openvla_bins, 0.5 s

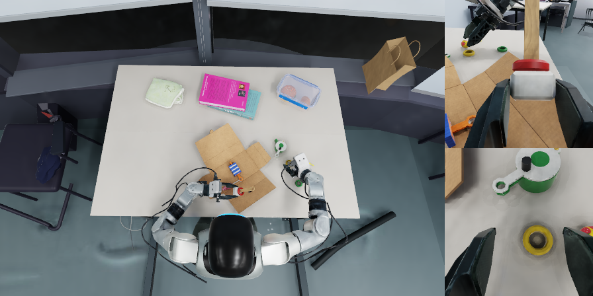R 309 67 1070, -35 -41 84, 90 -39 19, 53. L 55 182 977, 100 6 5, -3 93 -36, 34. Camera 1079, 1 -33 -94

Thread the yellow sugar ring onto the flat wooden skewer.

132 126 130 128 134 131 165 128 128 128 128 128 128 60
